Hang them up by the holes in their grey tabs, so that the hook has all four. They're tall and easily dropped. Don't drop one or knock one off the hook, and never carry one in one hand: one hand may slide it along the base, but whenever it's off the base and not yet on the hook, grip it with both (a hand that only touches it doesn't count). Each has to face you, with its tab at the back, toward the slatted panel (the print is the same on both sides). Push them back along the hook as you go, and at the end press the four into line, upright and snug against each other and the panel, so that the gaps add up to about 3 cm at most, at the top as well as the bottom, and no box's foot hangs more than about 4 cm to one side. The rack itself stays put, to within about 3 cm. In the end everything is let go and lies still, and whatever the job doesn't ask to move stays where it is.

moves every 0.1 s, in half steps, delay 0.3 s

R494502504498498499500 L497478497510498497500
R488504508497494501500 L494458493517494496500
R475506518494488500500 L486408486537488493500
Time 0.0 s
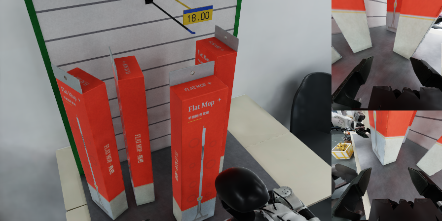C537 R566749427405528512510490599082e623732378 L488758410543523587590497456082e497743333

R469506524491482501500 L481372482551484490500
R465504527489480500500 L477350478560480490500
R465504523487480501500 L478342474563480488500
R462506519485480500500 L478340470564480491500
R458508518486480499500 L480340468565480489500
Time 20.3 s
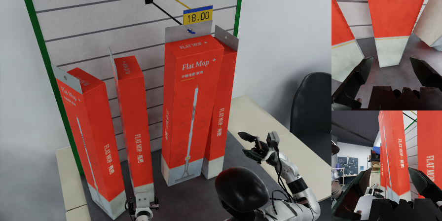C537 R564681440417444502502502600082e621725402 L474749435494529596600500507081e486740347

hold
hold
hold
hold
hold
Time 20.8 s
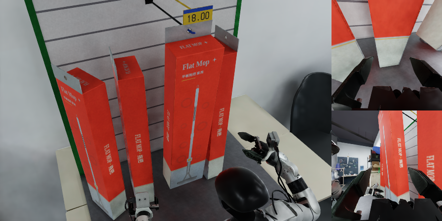C537 R564681440417444502502502600082e621725402 L474749435494529596600500507081e486740347

L496500511
L493500523
L490502530
L494510532
L506512535
L515512538
L509512536498492499500
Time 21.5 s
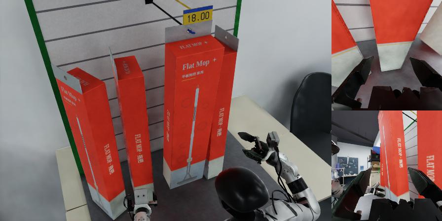C537 R564681440417444502502502600082e621725402 L472747438493527596600501507081e485740350

L498512532496482499500
L490510535496472499500
L484508539496464499500
L489510528497474501500
L493508512497488503500
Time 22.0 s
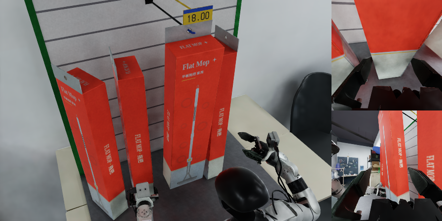C537 R564681440417444502502502600082e621725402 L472748446487527595599500513081e486741358

L501506503
L501504503
L501504503
L501504503
L501504503
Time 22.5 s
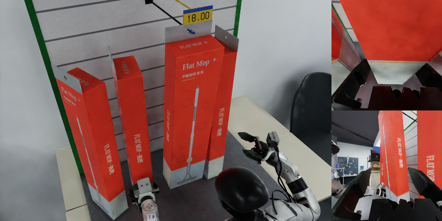C537 R564681440417444502502502600082e621725402 L470748450475527593597500526082e489742364

hold
hold
hold
hold
L502500501501500498477
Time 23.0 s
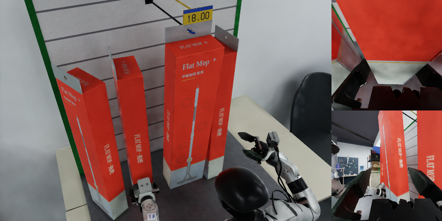C537 R564681440417444502502502600082e621725402 L470749451475528593596501526082e489742364

L502500501501500498477
L500500500500498500482
L500500500500498500483
L501500498500500500484
L501500498500500500485
hold
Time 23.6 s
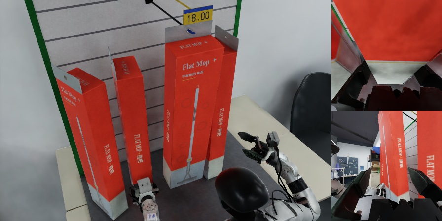C537 R564681440417444502502502600082e621725402 L470749451474528592596501526075e489742364

L506500479500508500490
L511500461500514500490
L521500420501530498490
L530504393499542497490
L535504374499552497490
L537506370499554497490
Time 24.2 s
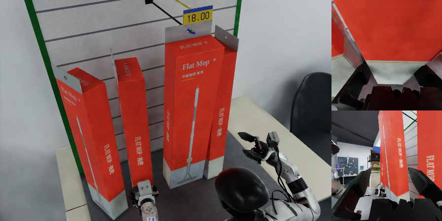C537 R564681440417444502502502600082e621725402 L471749446479527594598501522074e488742358

R496498499499498502500 L536502368499556497490
R493494495499496502500 L532500366499556497490
R485488490500492504500 L536500366498556499490
R480482486500488504500e484508517 L538502367498552499490
R480478481500486504500 L564502388498552499490
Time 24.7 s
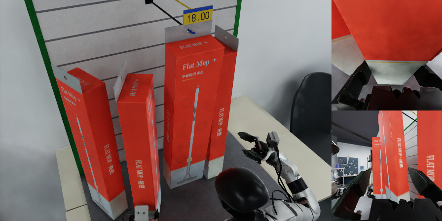C537 R563681440417444502501502600082e620726402 L478749419514526596599502485074e488734333

R481480482499486504500 L587502407498554499490
R481480477499486504500 L607502463498560499490
R479482477499486504500 L617502508498566499490
R477484476497486503500 L617506551496566499490
R477484478497486503500 L611506568494564498490
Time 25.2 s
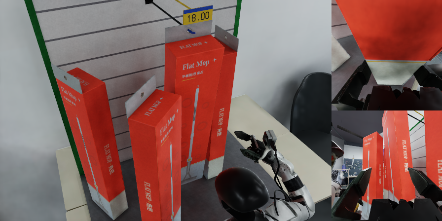C537 R560677437419442496494501600082e618726405 L490749396548526584586502449074e492729322

R478484478497486503500e475512518 L599508576493558495490
R478486478499486504500e473514519 L587510578493554495490
R483492484499490502500 L564514556491540494490
R487494490500494500500 L544514535491528494490
R491500496 L522512511493514497490
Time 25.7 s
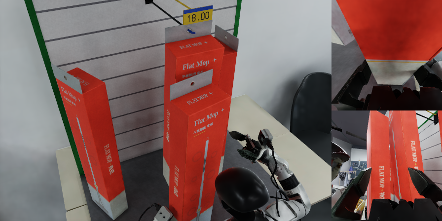C537 R555673432422439488484501599082e615726408 L512748410580528552553504416074e483733340

R494500498 L511510500494508498490
R496500499 L505506493
L503506493
L503504493
L503504493
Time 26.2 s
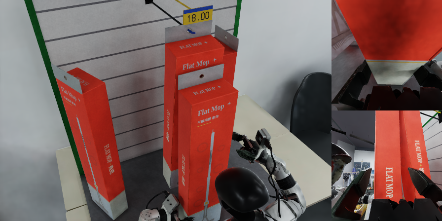C537 R553672431423438486481502598082e613728410 L519749418588527540541502409074e482736354

L503504493
L502504494
L502502494
L502502494
L502502494
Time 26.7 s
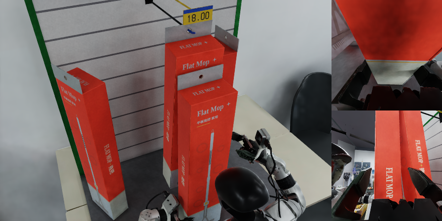C537 R553672430423438486481502598082e613728410 L519749418588527539540502409074e482736354

L501504496
L501504496
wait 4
R489500496500498500500
R478500491500494500500
R468500487
R467504487
R464504494
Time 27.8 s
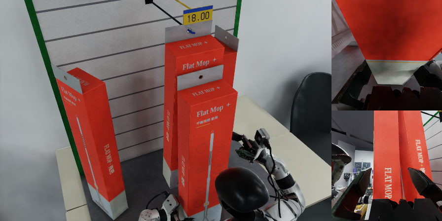C537 R552672430423438485480502598082e612728411 L519749417588527538539501408074e482736354

R458502503
R463502500503492499500
R469506496501484498500
R468508487499472497500
R462508481499466497500e454498525
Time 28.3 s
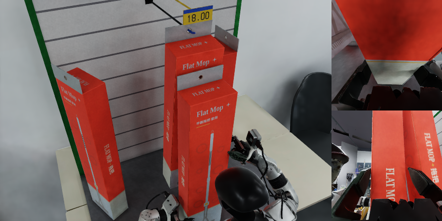C537 R545671428424438482476501597082e607728414 L519749417588527538539501408074e482736354

R474506485499474497500e465502516
R485508494501488496500
R494506498
R496504499
hold
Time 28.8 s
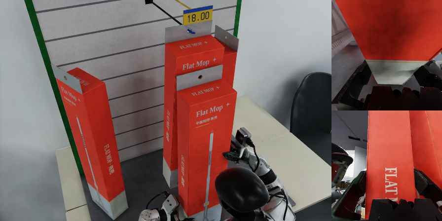C537 R539671426429437469458503591082e600728419 L519749417588527538539501408074e482736354

hold
hold
hold
hold
hold
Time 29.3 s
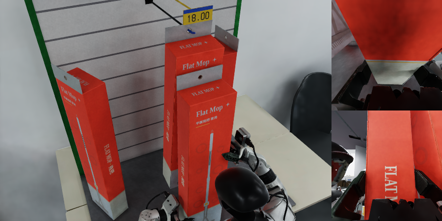C537 R538672426428438468458502591082e599728419 L519749417588527538539501408074e482736354

R500500500500500500477
R500498500500500500477
R500498500500500500482
R500500500500500500483
R500500500500502500484
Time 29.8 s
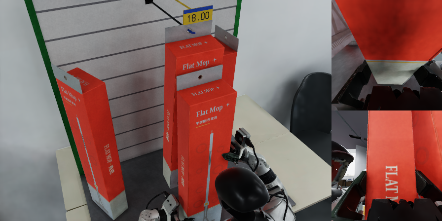C537 R538672425428438467457502590078e599728419 L519749417588527538539501408074e482736354

R500500500500502500485
hold
R502486501 L502484501
R504472501 L504470501
R503452508 L503450508
R506434511 L500432517
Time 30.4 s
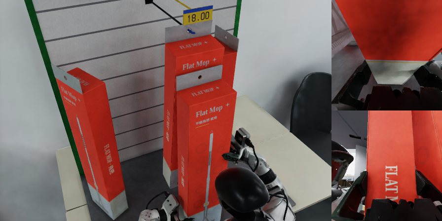C537 R538672425428439467458502591075e599727419 L519749417588527538539501408074e482736354

R507430520499498508490 L496428526508498497490
R505442530495500507490 L494436526504498495490
R502458538493500508490e471478519 L493454527
R502468539493500506490e471484514 L493464527501498496490
R500478539495500507490 L491474533504498495490
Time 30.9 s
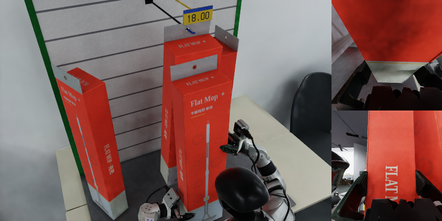C537 R536664428425442468459504591075e598721423 L520742418588529536539497408075e479733356

R498484538498500506490 L488480536506498496490
R497486535499500508490 L484482539505498498490
R497488533500500506490 L483484536507498499490
R500486526501502507490 L487484533507498499490
R501486520501502507490 L489484528509498499490
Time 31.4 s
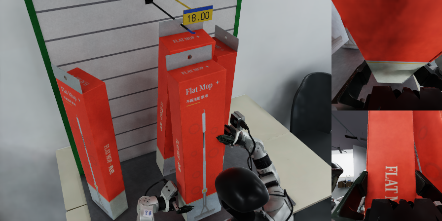C537 R534661435425441470458507591075e593717426 L518739423589529536539494408075e479731362

R506486507503500510490 L490484524512498503490
R512486496506500511490 L491482522514498503490
R520482476508500512490 L498480506516498502490
R528480457510500513490 L505478493518498503490
R533466444510500513490 L510464480518498503490
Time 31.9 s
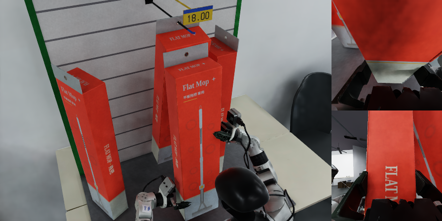C537 R532662440425441471458508591075e591715427 L516740427589529535539493408074e479731365

R539448440512500513490 L513446479521496502490
R535434449508498512490 L511430483519496501490
R530428462506498513490 L508424490515496500490
R523422481504498512490 L502418505515496500490
R518420492504498512490 L499416514515496500490
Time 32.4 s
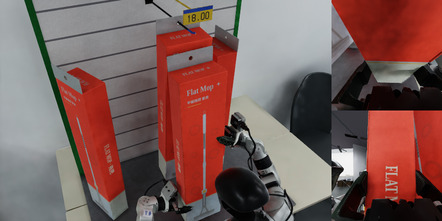C537 R535661433424442469459506591075e593717426 L518739422589530535538495408074e478730361

R513428505502500512490e469458513 L493424523513496499490
R507438514500500511490e468462511 L490432526512496498490
R507454516501500509490 L490450526511496500490
R509464514503500510490 L490460526511498500490
R510476508503500510490 L490470520511498500490
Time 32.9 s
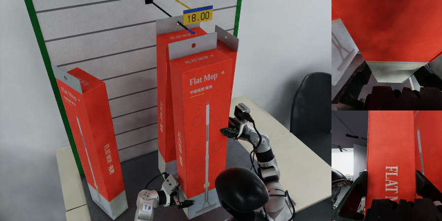C537 R535649431425442469459504591075e592710428 L519727421589529536538497408074e476726362

R510482502503500510490 L492476514511498500490
R511484500501500507490 L496478509510498497490
R512484498501500507490 L496478509510498497490
R511484500501500507490 L496478509510498497490
R512484498501500507490 L497478507510498497490
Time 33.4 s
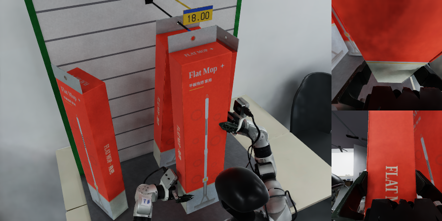C537 R535646433425441468459503591075e589706429 L518724424588530536538498408074e476723365

R512486498501500507490 L497480507509498499490
R510488497501500507490 L498484506509498499490
R508490497501500507490 L498486506507498499490
R505492498 L499488504506498500490
R503494499 L501492503
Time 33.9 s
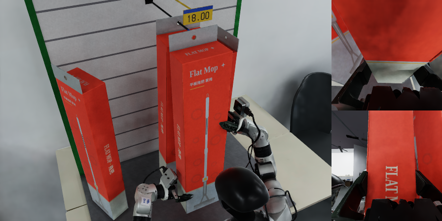C537 R535645433426441468459503591075e589706429 L518723424589529536538498408074e476723365

hold
hold
hold
hold
hold
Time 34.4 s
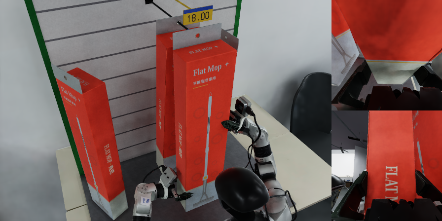C537 R536644433428439468458501591075e589706429 L518721425588527538539500408074e476723365

hold
hold
hold
hold
hold
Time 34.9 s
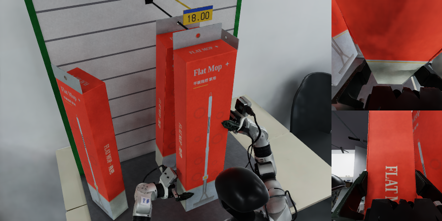C537 R537644433428438468458501591075e588706429 L518721425588527538540501408076e476723365

hold
hold
hold
hold
hold
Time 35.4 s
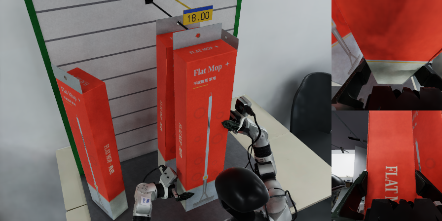C537 R537644433428438467458501591075e588706429 L518721425588527538540501408077e476723365

hold
hold
hold
hold
hold
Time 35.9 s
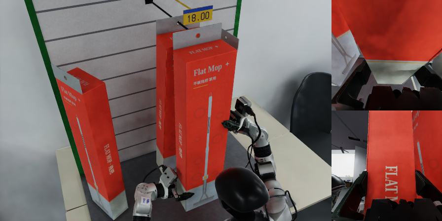C537 R537644433428438467458501591075e588706429 L518721425588527538540501408077e476723365

R497502507 L497502507
R496502516 L494502515
R491502522 L491502522
R490504526 L491504522
R487504527 L490504524
R487504527 L490506526
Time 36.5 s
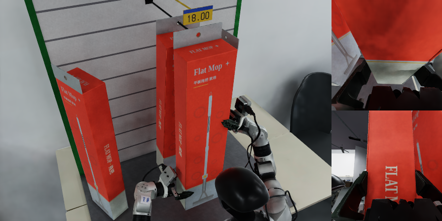C537 R536643434428438467458500591075e588705429 L517721426588528538540501408077e476723367

R487504532 L488504530
R487504533 L487504532
R485504537497500497490 L487504532
R481502542493500495490 L486502529495500496490
R482500540493502497490 L491500522493502495490
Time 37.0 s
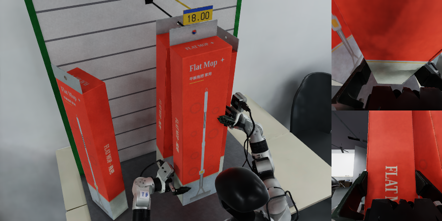C537 R534644439428439467458500591075e586702429 L515721432588528539540502408077e477722371

R482502540491504496490 L493502517492502493490
R487504533493508497490 L497504514494502493490
R488506530494508498490 L499508513496504494490
R490504526493510497490 L502508505495504496490e501490507
R490504524493508497490 L504506500495504496490e497492501
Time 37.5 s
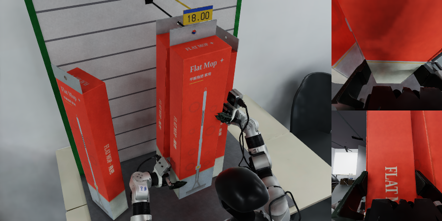C537 R532644443430439462454497589075e582696429 L512721438587529540541504409075e478720376

R492504520491508496490 L506506496493504495490
R492504520491510496490 L508506497493504495490
R493502519491508496490 L507506494493504495490
R503500510 L504498501
R501498509 L504496501
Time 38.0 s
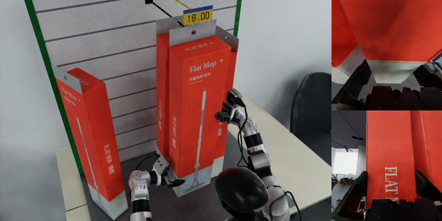C537 R531644445430439463455498589076e581695429 L511722439587529539540503409075e479719378

R501500507
R502500505
R500500504
R500502504
R500502504
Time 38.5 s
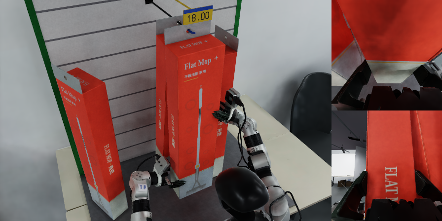C537 R531644446429439466456501590076e581695429 L512722439588528538540501408074e479719378

hold
R500502504
R500502504
R500502504
hold
R500502500500502500514 L498500499500500500514
R500502500500502500508 L498500499500500500508
R500502500500500500506 L498500499500500500506
R492504488501492496500
R492504488501492496500 L497502503
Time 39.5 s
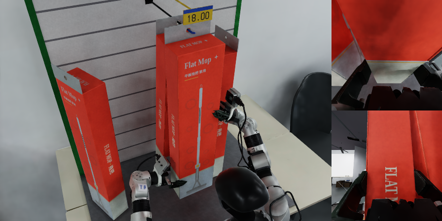C537 R531644448428438469460501591079e581695429 L512722439588528538539501408078e479719378

R492506488501494496500 L497502503
R510518496503502499500 L475496499498488499500
R525530503503510499500 L451490493498480499500
R552542514502518501500 L416482490498468499500
R572544520501522503500 L396478491498462499500
